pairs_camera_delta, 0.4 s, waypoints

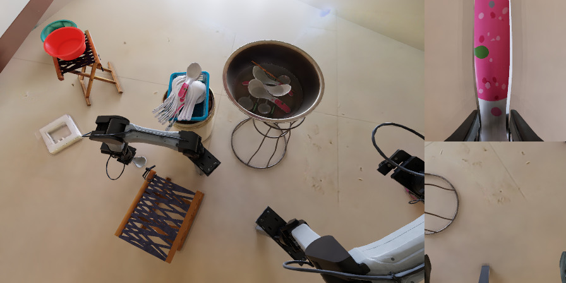R 488 91 501, 32 2 95, 72 64 -25, 98. L -491 95 1159, -21 25 94, 36 -88 32, 24. Camera 1169, 0 -35 -94

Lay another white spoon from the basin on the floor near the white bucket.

R: position x=+0 y=+0 z=+0 grip=+1 | L: position x=+15 y=+7 z=+14 rotation rx=-1.8 ry=+1.1 rz=-1.0 grip=-17
